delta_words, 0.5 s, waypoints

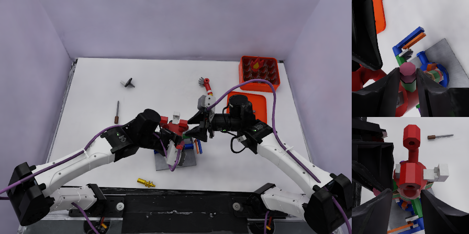R 48 727 389, -95 26 15, 16 0 99, 38. L 18 762 347, 84 54 8, -29 56 -78, 22. Camera 965, 0 86 51, 100 0 0

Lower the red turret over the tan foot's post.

R left 21 up 14 away 9 tipaway 1 cw 2 open 1 L close 22
